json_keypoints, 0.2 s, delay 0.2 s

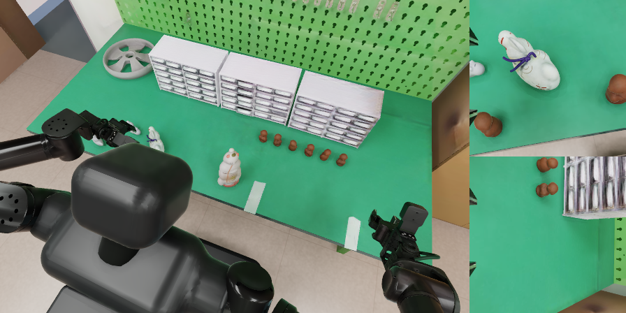R 413 -552 192, 77 2 -63, 3 -100 0, 53. L 362 387 178, 41 4 -91, -90 19 -40, 59. Camera -16 -218 1040, 46 20 -87, 39 -92 0
{"right": {"points": [320.3, -554.1, 267.8, 412.2, -515.6, 191.7, 414.0, -588.1, 191.8]}, "left": {"points": [312.8, 382.5, 287.2, 326.6, 394.8, 162.3, 397.2, 379.7, 193.4]}}

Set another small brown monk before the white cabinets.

{"right": {"points": [303.8, -564.7, 271.9, 394.6, -525.2, 194.7, 396.7, -598.8, 194.7]}, "left": {"points": [319.1, 367.1, 274.2, 331.3, 415.4, 158.3, 386.3, 361.3, 167.7]}}
